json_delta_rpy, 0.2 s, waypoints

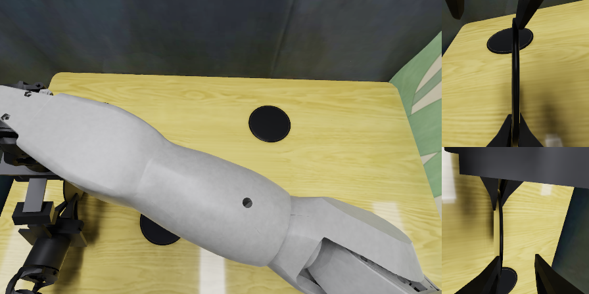R 402 213 130, -3 42 -90, -11 90 43, 32. L 366 221 42, 94 5 -35, -3 -98 -21, 5. Camera 274 -106 547, 40 0 -92, 0 -100 0

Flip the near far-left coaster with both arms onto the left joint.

{"right": {"position": {"x": -4.6, "y": -4.8, "z": -8.5}, "rotation": {"roll": -1.5, "pitch": 0.5, "yaw": 0.0}, "grip": 0.35}, "left": {"position": {"x": 1.4, "y": -3.7, "z": -3.4}, "rotation": {"roll": -1.1, "pitch": 0.6, "yaw": -0.7}, "grip": 0.00}}
